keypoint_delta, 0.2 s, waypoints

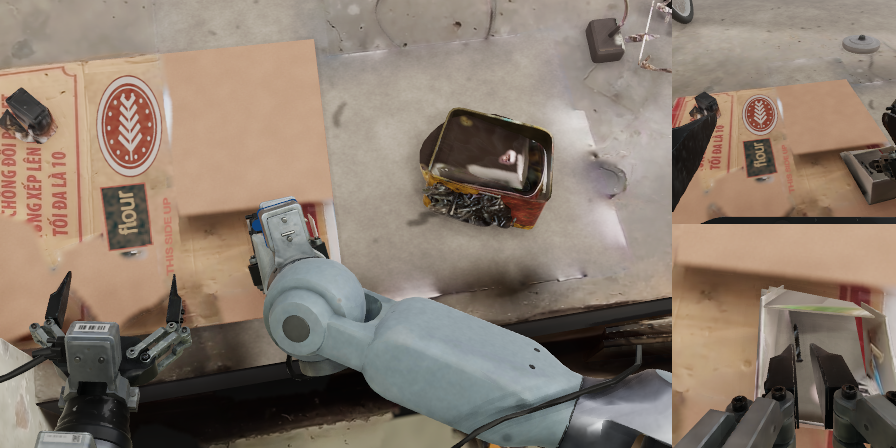R -72 1032 395, -17 83 53, 95 0 31, 12. L -212 815 283, 0 28 96, 100 4 -1, 101. Camera 1078, 0 92 38, 100 0 0

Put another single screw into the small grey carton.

R499500500497498500505498503
